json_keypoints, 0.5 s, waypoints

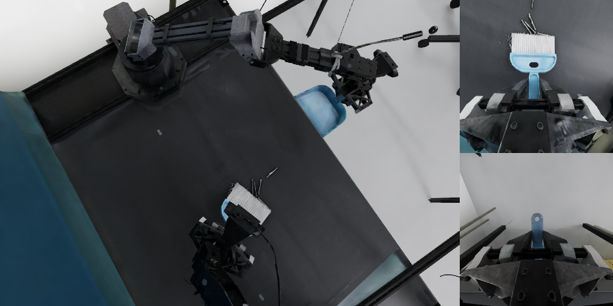R -482 -85 -49, -12 -1 -99, 0 100 -1, 22. L 58 78 78, -27 -8 -96, -35 94 2, 24. Camera 11 9 792, -10 -15 -98, -85 53 0
{"right": {"points": [-467.6, -83.9, 70.1, -482.0, -105.6, -48.9, -481.9, -63.5, -49.2]}, "left": {"points": [91.2, 87.4, 193.4, 50.7, 98.4, 78.9, 66.0, 57.1, 77.9]}}

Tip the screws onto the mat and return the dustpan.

{"right": {"points": [-460.6, -75.3, 76.1, -475.4, -85.7, -43.0, -474.8, -65.7, -43.1]}, "left": {"points": [11.3, 55.1, 190.3, -19.5, 57.6, 74.0, -12.5, 38.9, 73.4]}}
